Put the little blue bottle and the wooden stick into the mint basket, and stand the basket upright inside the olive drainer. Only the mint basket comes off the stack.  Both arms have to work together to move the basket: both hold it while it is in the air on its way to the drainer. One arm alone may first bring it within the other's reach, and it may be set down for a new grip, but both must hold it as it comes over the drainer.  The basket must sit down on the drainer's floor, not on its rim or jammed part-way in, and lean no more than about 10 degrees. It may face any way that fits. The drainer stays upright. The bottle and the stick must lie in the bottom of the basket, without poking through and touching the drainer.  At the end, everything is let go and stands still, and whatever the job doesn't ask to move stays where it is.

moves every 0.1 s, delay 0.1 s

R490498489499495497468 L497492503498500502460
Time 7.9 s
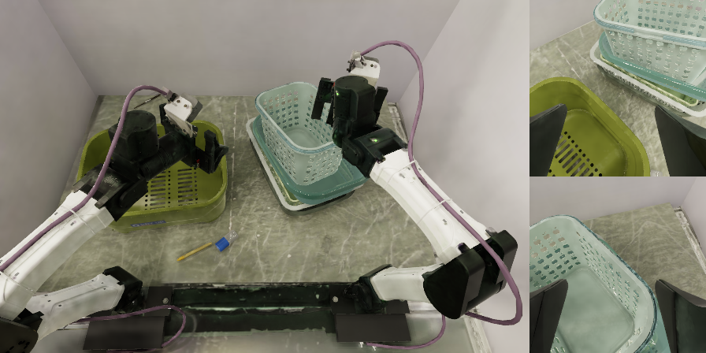C559 R553633388521528594598500479090 L473634363559524577580498440089

R479497478498491495468 L494485506496501504460
R480497478498491495477 L495483506497501503465
R476492472499489494500 L494474507498502503493
R478490469499488493500 L494474505497503504500
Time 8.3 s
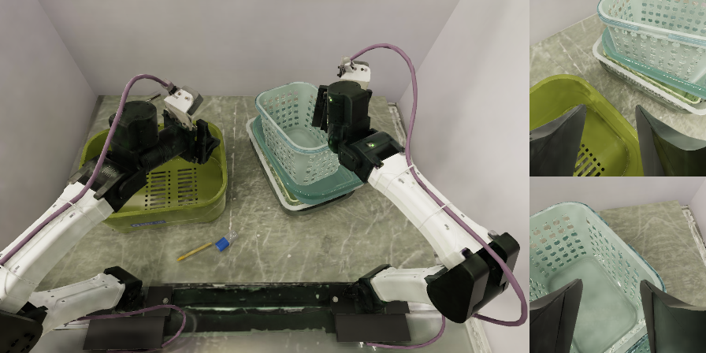C559 R548633384515530594599496486058 L472632365557529577581498441047

R474491465498487492500 L494472506496503505500
R471492462497486490500 L493472506496503505500
R472493462497486490500 L493477503495503505500
R473492462497486489500 L492480502494504506500
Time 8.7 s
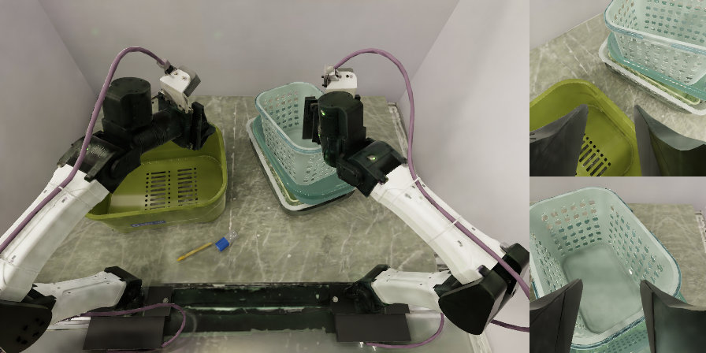C559 R538632375502532595600490501058 L470625367556534576581499441045

R483490472499491492500 L495486501496504504500
R484487472500491493500 L496488500497504503500
R482483472501490493500 L497490498497503503500
R477480468501488493500 L497486500498503502500
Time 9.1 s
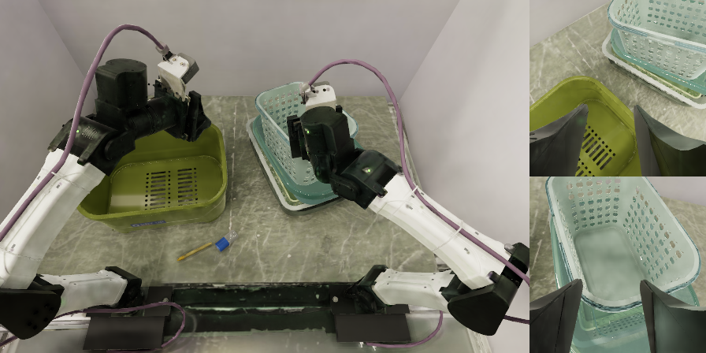C559 R530634366493537593597481515058 L469622369555540573580499440045

R473482466500484492500 L498484501
R474488466499482491500 L498488500
R484491476500487493500 L499491498
R485499480499485492500 L500491499502503500500
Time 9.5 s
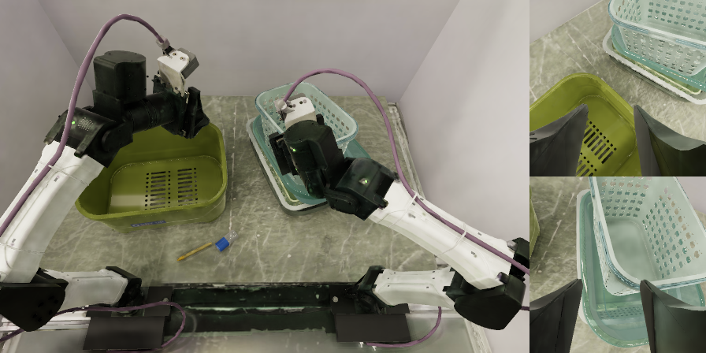C559 R521634356481541589591473532058 L468621369555543572580499440045

R483505483499482492500 L500489500502502499500
R479512481498477490500 L500489501502502499500
R475520479497474488500 L501492501
R474525479496473488500 L501498500
